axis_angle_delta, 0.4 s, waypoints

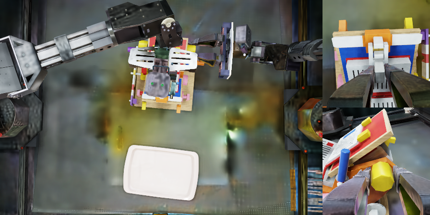R 188 -78 113, 7 100 -1, 99 -7 -14, 23. L 87 -2 164, -48 2 -88, 8 100 -2, 10. Camera -6 -4 846, 4 1 -100, 1 -100 -1

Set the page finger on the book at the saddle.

right gripper: 0.0
left position: 0.0 0.0 0.0; rotation: 0.44 0.85 -0.29 0.2; gripper: 2.9
